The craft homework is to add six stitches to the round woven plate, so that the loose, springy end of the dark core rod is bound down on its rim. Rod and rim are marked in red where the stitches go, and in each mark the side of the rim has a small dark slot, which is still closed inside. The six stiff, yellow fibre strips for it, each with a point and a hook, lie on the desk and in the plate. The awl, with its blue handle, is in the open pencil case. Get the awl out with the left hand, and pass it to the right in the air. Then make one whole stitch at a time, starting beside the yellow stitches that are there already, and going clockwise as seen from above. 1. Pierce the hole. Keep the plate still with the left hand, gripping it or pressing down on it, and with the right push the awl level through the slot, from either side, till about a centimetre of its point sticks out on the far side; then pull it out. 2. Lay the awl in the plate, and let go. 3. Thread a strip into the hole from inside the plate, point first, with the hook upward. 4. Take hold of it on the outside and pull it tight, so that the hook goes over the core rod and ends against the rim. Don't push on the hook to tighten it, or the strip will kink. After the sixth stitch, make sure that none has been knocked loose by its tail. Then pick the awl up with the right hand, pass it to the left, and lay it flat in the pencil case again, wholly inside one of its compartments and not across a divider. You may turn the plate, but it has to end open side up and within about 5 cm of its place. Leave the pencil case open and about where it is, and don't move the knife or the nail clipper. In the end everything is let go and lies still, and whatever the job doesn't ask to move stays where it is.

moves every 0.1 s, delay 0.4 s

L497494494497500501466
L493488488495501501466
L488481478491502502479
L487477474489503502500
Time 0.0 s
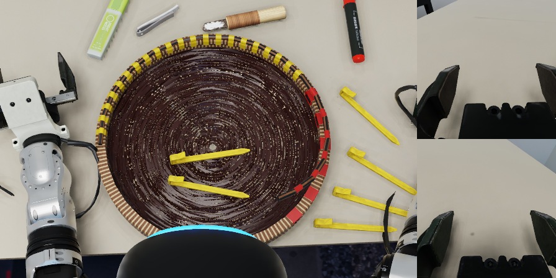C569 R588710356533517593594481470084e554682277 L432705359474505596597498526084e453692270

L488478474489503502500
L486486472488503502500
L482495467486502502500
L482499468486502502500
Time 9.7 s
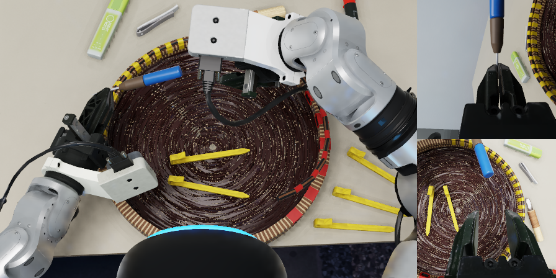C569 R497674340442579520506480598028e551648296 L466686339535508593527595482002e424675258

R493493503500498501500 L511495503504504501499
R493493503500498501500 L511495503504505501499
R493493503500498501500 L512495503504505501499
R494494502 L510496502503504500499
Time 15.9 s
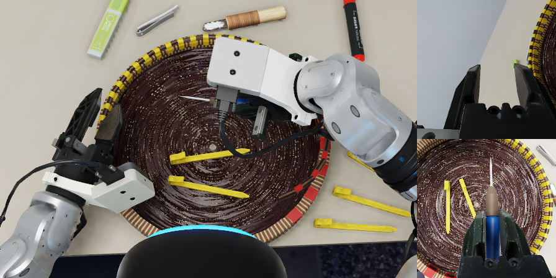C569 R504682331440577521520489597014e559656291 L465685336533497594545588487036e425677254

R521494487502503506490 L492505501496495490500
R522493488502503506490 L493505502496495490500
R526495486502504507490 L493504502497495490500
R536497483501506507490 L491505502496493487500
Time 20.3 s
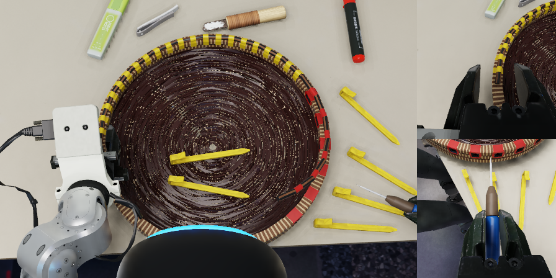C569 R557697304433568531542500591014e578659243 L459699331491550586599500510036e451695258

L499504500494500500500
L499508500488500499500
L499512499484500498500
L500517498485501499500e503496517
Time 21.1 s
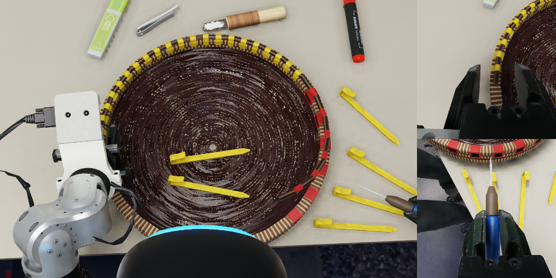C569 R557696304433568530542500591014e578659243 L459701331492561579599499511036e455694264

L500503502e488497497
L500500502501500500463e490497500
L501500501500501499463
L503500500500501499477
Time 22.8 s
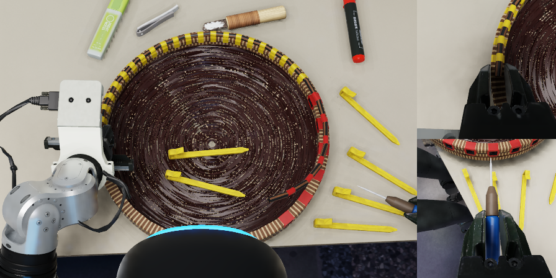C569 R557697304433568530542500591014e578657243 L459708336502567574600500496015e442689266

L504501517500512500490
L504501517500512500490
L504501517500512500490
L504501517500512500490
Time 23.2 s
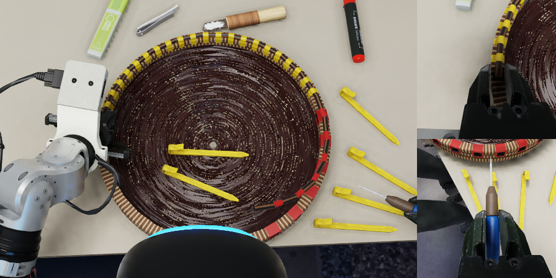C569 R557697304433568530542500591014e578657243 L461708341514568572598500480015e437683271

L504501516500512500490
L504501515500512500490
R498503500 L505501515500512500490
R497506501 L505501515500512501490
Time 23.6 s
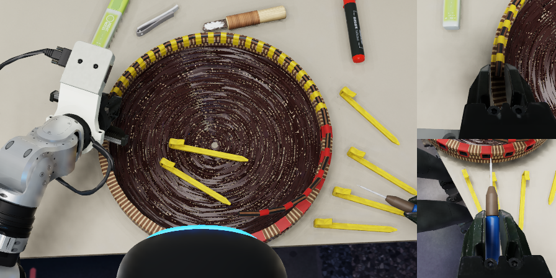C569 R557697304433568530542500591014e578657243 L463708347526567569594499465014e435678276

R493511504500499500490 L506501515500511501490
R491514505 L506501513500510501490
R493513503499499500490 L504501510500507500490
R494513501 L502501508500506500490
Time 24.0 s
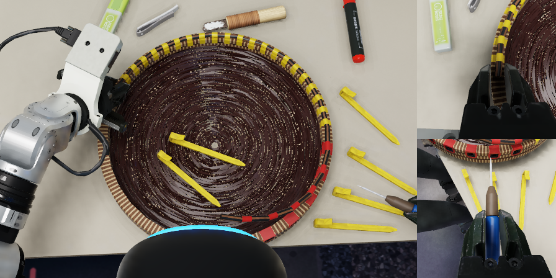C569 R557697304433568531542500591014e578658244 L466708352537567564587499451014e435673281

R495511502500499500490 L502501507500506500490
R495510502 L502501506500505501490
R496509502 L502501505500505501490
R496507501 L502501504500503501490
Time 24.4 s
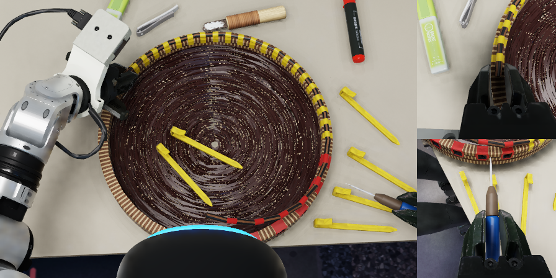C569 R554700305433568530541500591014e578660245 L469708356544567559581499441014e438670286

R496507502500499500490 L502501505500503501490
R495507502 L502501505500504501490
R496506502 L501501504500503500490
R498504500 L499501502
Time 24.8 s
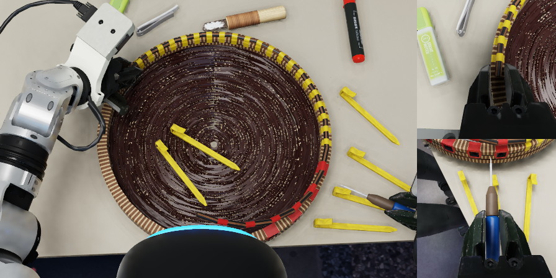C569 R553703306432567530540500592014e578662246 L470708358548567557577499436014e441668289

R499502500 L498500501
L498501501
L498501501
L498500501
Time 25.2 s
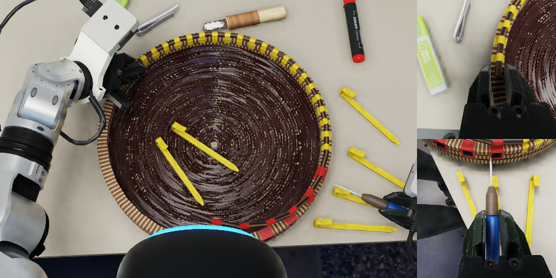C569 R551705307432567529540501592014e577663247 L472708359551567555574499432014e443667291

hold
hold
hold
hold
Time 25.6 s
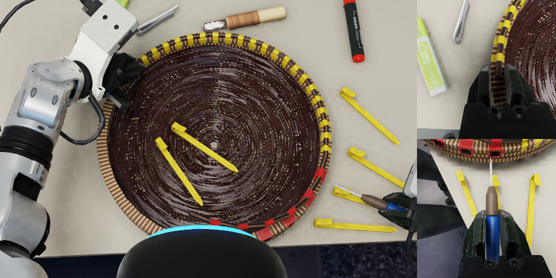C569 R551706307432568529540501592014e577663247 L472708359552566554573499432014e443667291

R500501501
R500502502500499501490
R500505504
R502508505499498500490
R500508504
R499508503
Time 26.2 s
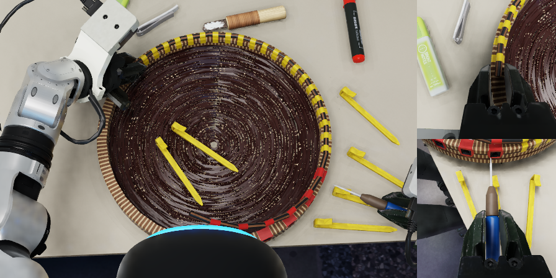C569 R551706307432567529539500592014e577664248 L472708359551567554573499432014e443667291

R494506503
R490503504
R492502502
R491501502
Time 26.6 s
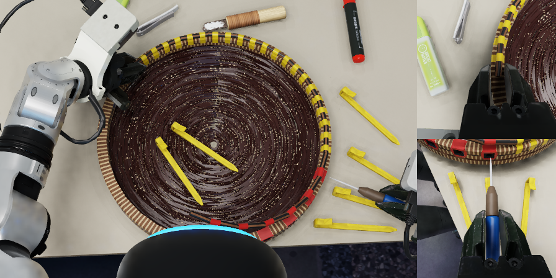C569 R551707310431567529538499593014e577665250 L472708359551567554573499432014e443667291

R492501503
R491500503
R491500502
R493500501
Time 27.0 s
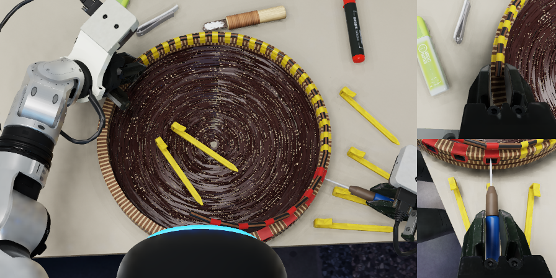C569 R548708311431567527537500593014e576666251 L472708359551567554573499432014e443667291

R492500502
R492499502
R493499501
R496500500
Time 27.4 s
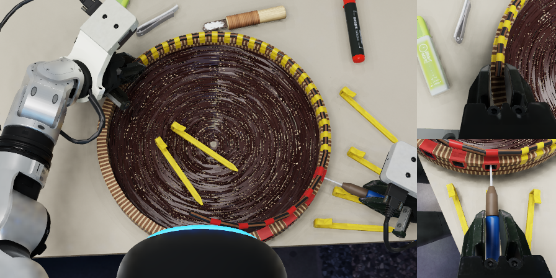C569 R546709312432568528538500593014e576667252 L472708359551567554574499432014e443667291

R498500500
hold
hold
hold
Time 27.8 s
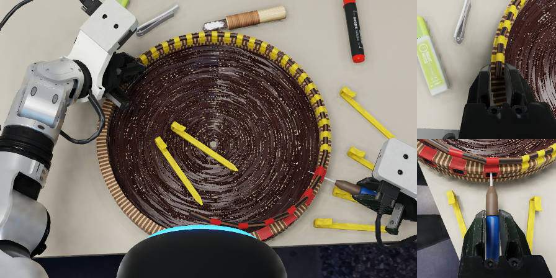C569 R544708313432567528538500593014e576667253 L472708359551567554574499432014e443667291

R503500498
R507500497
R516500494
R523500491
R526494491501500501490
R524488493502500503490
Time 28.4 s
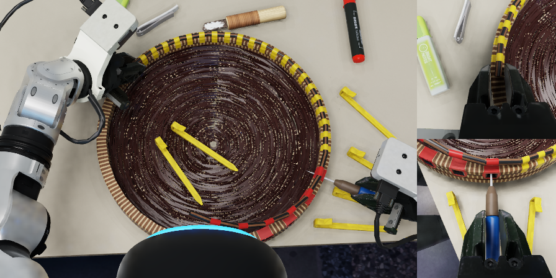C569 R544708313431567528538500593014e576667253 L472708359551567554574499432014e443667291

R515472498504500507490
R505460501505500510490
R488464510504501508490
R474474516502502504490
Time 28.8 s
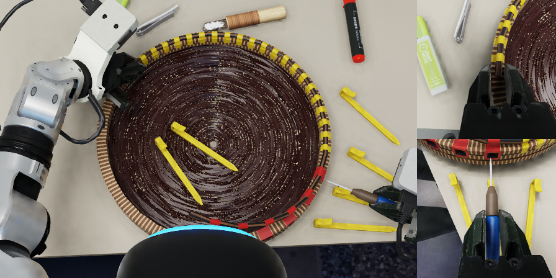C569 R550708309431567527537501593014e576666251 L472708359551567554574499432014e443667291

R472486516
R470495515498502499490
R468500517497502497490
R464502518497502496490
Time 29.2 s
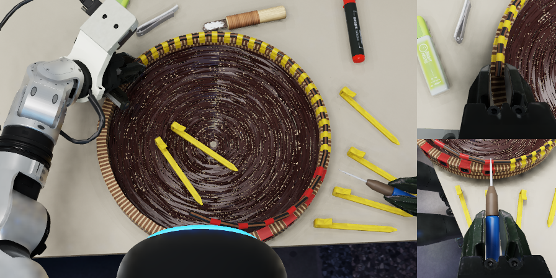C569 R550698311425559530537500593014e577663250 L472708359551567554574499432014e443667291

R476504510496502497490
R477506509496502497490
R474504514497503497490
R465503519497502496490
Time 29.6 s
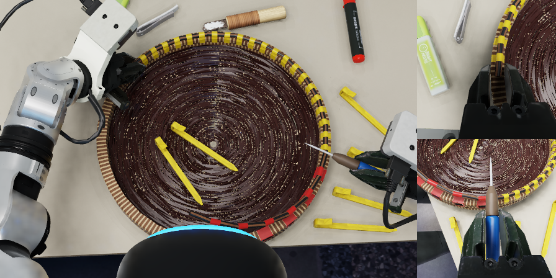C569 R539694318427560532539499592014e577663256 L472708359551567554574499432014e443667291

R478506511496502496490
R480513510496502496490
R478517513497503497490
R472516517499502497490
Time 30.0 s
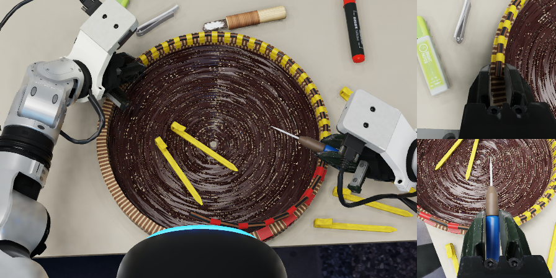C569 R528694323429563532540499592014e575665264 L472708359551567554574499432014e443667291

R478525516499503497490
R482528514499503497490
R485528513500502498490
R488521512
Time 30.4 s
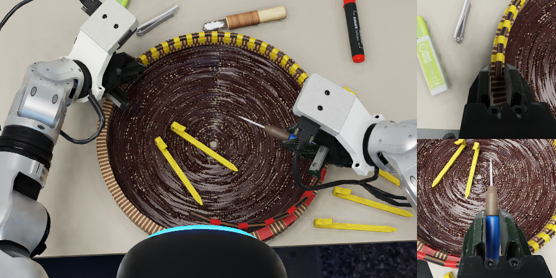C569 R518697328430565530541501591014e570669273 L472708359551567554574499432014e443667291

R493513508
R494510507
R495508506501501499490
R493509506
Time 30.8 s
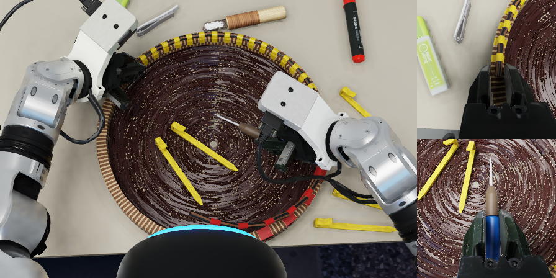C569 R511706331433567530543503590014e563673277 L472708359551567554574499432014e443667291

R495507505
R495506505
R496505505
R496503505
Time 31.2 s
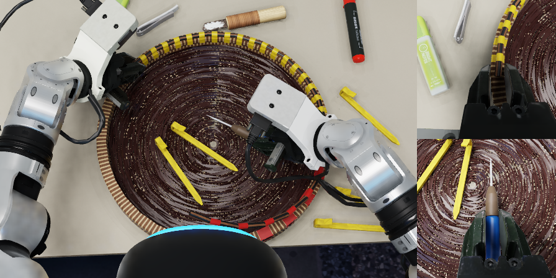C569 R509711333433568531544503590014e560675278 L472708359551567554574499432014e443667291

R497503504
R498504503
R498502503502500500515
R499501502502500500515
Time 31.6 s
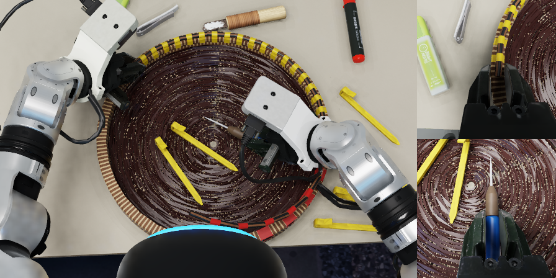C569 R508714333434568531544503590014e559676279 L472708359551567554574499432014e443667291

R499499501501499500513
hold
hold
R499499502
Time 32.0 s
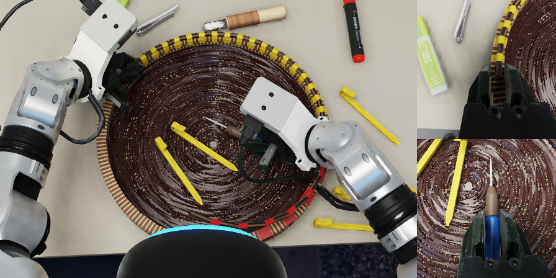C569 R508715334434568532545502589020e558677279 L472708359551567554574499432014e443667291

R499499502
hold
hold
hold
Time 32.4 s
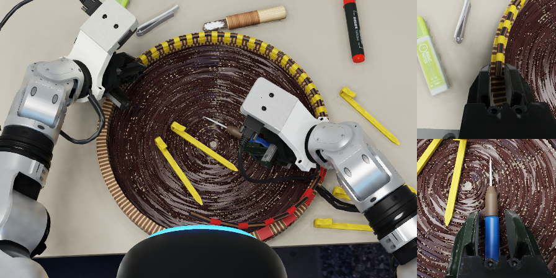C569 R508715334434568532545501589027e558677279 L472708359551567554574499432014e443667291

hold
R502492499
R504484499
R517473494499502499500
R528466491499502499500
R535468488498503498500
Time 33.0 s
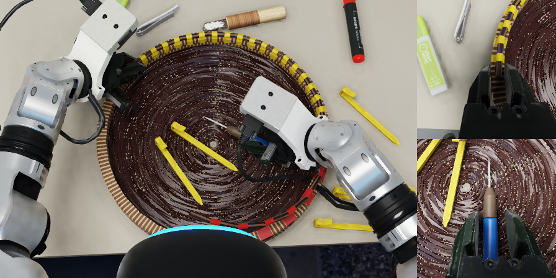C569 R508715335434568532544500590027e558676279 L472708359551567554574499432014e443667291

R534473488498502499500
R530478488498502499500
R533483489498502499500
R536488488498502499500
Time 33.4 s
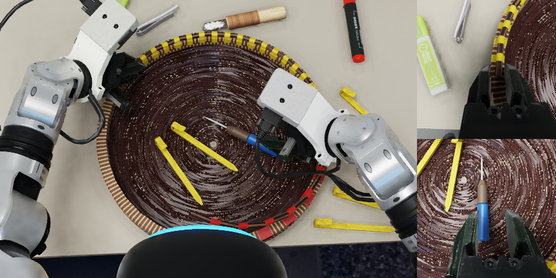C569 R515707334437570534546499589027e563672278 L472708359551567554574499432014e443667291

R536491490498503499500
R535496491499502499500
R536502491499503498500
R538507491499503498500
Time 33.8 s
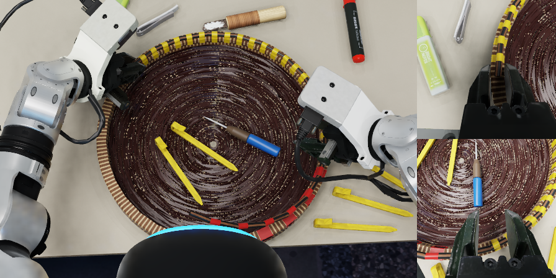C569 R527700329440573533548500588027e571666273 L472708359551567554574499432014e443667291

R535508493500503498500
R532508495501503498500
R528507495501502497500
R524506496500502497500
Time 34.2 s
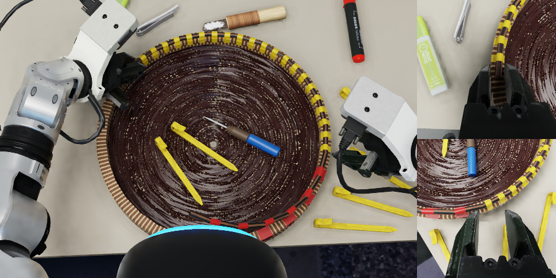C569 R539700325442575532550502586027e575663266 L472708359551567554574499432014e443667291

R520505497
R515504498
R514503498
R513503498
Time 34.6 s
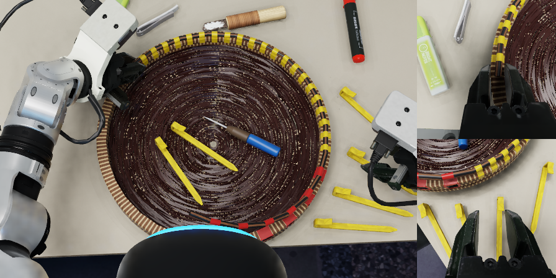C569 R548704323444576533552501586027e577662261 L472708359551567554574499432014e443667291

R514503497499502498500
R513503497499503498500
R513503497499503498500
R513503497
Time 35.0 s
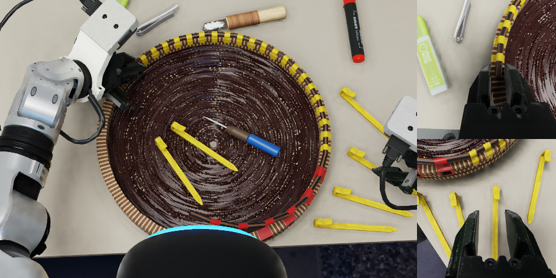C569 R552705322444576533552501585027e577662260 L472708359551567554574499432014e443667291

R511502498
R508501498
R506500499
R505500499
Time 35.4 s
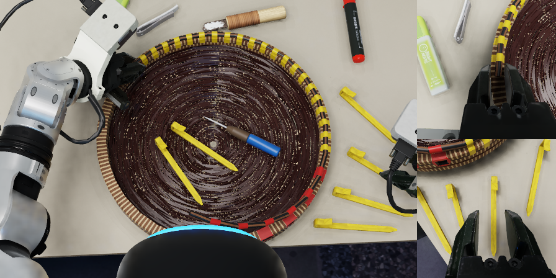C569 R555706321446577533553501585027e577662260 L472708359551567554574499432014e443667291

R505500499
R505499499
R505500499
R503500500
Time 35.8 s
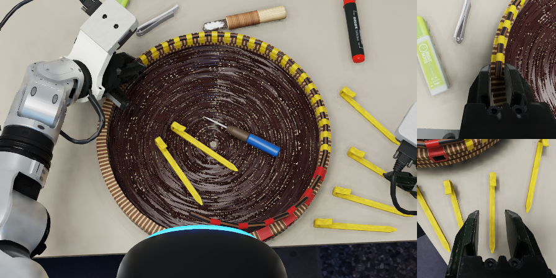C569 R556707321446577533553501585027e577662259 L472708359551567554574499432014e443667291

hold
hold
hold
R497505502
